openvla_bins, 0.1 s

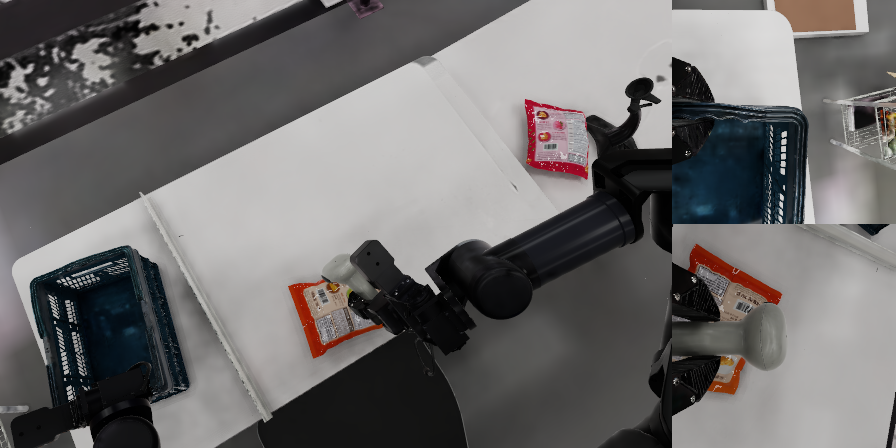R 54 125 870, -34 -2 94, 70 -67 24, 31. L -403 338 853, -37 39 84, -36 -90 26, 13. Camera 1068, 0 -32 -95

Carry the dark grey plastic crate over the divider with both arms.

136 123 130 128 128 128 54 121 134 126 128 133 142 0
